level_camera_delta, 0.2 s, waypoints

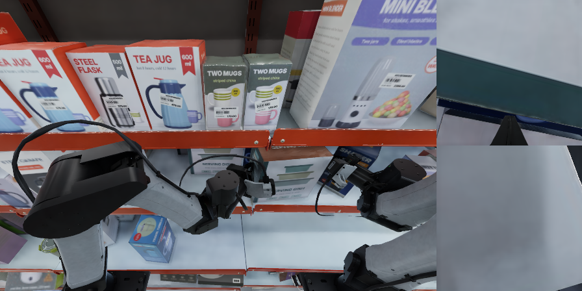R 347 369 396, -56 -4 83, 33 -93 18, 0. L 105 391 364, 55 4 84, 24 95 -20, 0. Camera 883, 0 64 77, 100 1 0

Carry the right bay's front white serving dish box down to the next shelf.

R500500500499500500500 L492493500500499499500
